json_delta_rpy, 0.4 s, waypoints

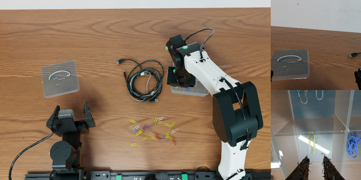R 368 -112 39, -2 -1 -100, -14 -99 1, 12. L 240 270 166, 99 11 -13, 12 -99 2, 86. Camera 41 30 897, 34 3 -94, 1 -100 -3

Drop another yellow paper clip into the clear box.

{"right": {"position": {"x": 15.8, "y": 2.6, "z": 32.9}, "rotation": {"roll": 0.7, "pitch": -2.4, "yaw": 0.0}, "grip": 0.13}, "left": {"position": {"x": 0.0, "y": 0.0, "z": 0.2}}}
